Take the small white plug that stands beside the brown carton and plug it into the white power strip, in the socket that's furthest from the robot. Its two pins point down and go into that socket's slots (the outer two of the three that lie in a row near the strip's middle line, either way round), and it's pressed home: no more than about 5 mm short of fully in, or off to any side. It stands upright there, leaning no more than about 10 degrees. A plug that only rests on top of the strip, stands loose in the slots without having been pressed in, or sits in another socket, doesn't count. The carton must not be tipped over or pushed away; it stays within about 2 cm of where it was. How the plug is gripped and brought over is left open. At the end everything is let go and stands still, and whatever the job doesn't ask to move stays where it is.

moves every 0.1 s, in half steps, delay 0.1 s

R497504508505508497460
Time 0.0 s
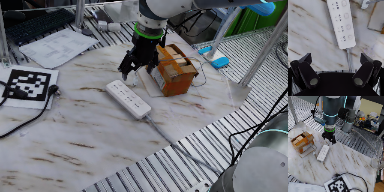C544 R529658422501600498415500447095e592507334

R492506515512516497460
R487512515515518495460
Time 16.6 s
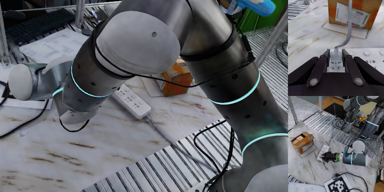C544 R517688448561546565428499569025e515546333

R498506501
R498506501e492510488
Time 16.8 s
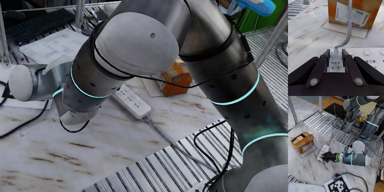C544 R517689448561546565427499569025e515547333

R498504501e491510486
R497502504
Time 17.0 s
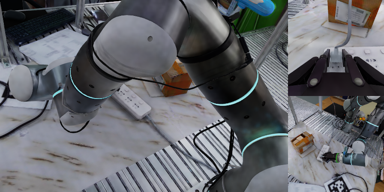C544 R517690448561547564428499569025e514547332

R499504503
R501506502
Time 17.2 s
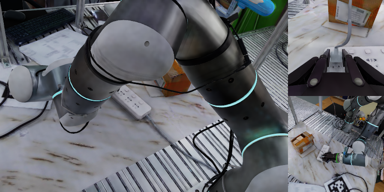C544 R517690448561547565428499569025e514548331

R498506501
R498504501
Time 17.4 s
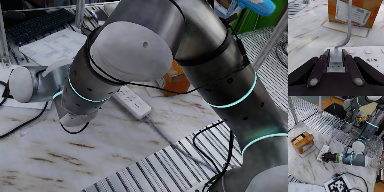C544 R517690448561546565428499569025e513548331

R498504501
R498506501e492510488
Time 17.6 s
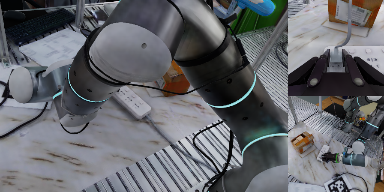C544 R517691448561546565427499569025e513549331

R498504501e492510488
R498502501
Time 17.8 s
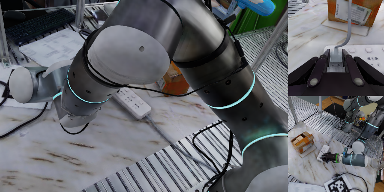C544 R517691448561547564428499569025e512550330

R498504501
R498506501
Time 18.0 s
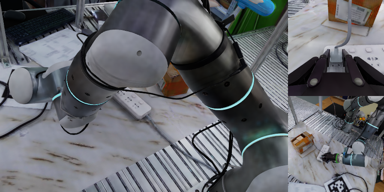C544 R517691448561546565428499569025e512550330

R500500500
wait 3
R500502500500500500522
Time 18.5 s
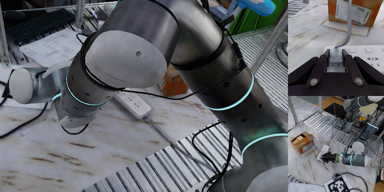C544 R517691449561546565428499569025e512550330

R500502500500500500522
R500500500500500500522
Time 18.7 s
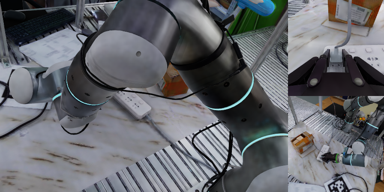C544 R517691449561546565428499569028e512550330

R500500500500500500515
hold
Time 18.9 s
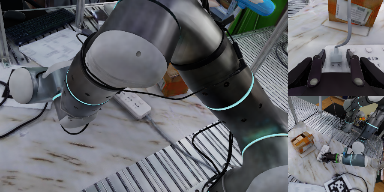C544 R517691449561546565428499569045e512550330

hold
hold
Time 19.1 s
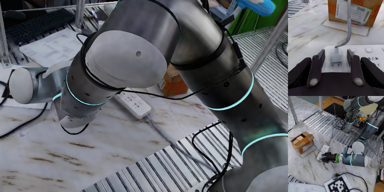C544 R517691449561546565428499569047e512550330

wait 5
R482482482
R465464464
R443454452
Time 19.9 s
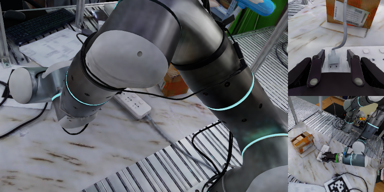C544 R517689447562545564429499570047e512549329

R433452448
R441452451
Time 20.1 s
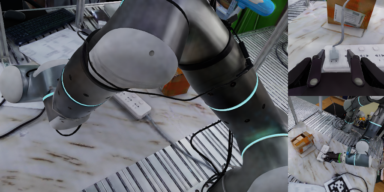C544 R513685442562545564428499570047e514547326

R441450453
R459470471
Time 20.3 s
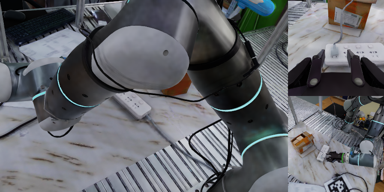C544 R508680438562545564428499570047e516544324

R473490486
R494498496
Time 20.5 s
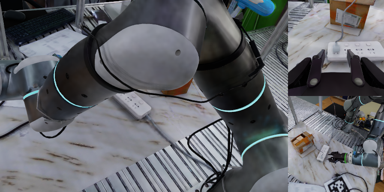C544 R504677436561546565428498569047e517543322

hold
hold
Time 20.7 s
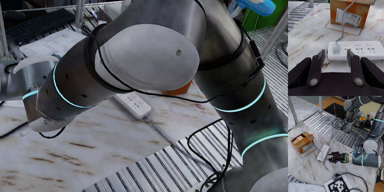C544 R504677435561546565428498569047e517543322

hold
hold
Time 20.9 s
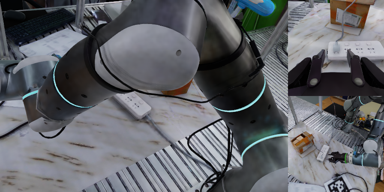C544 R504677435561546565428498569047e517543322

hold
hold
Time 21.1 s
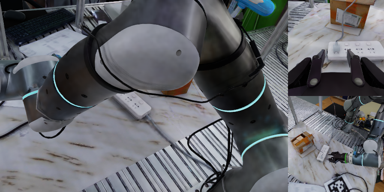C544 R504677435561546565428499569047e517543322

hold
hold
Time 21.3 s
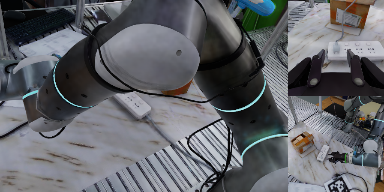C544 R504677435561546565428499569047e517543322

hold
hold
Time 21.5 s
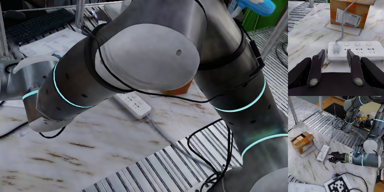C544 R504677435561546565428499569047e517543322

hold
hold
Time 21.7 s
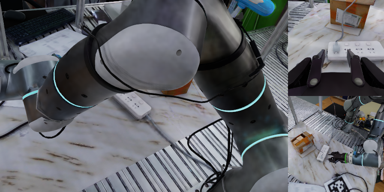C544 R504677435561546565428499569047e517543322

done
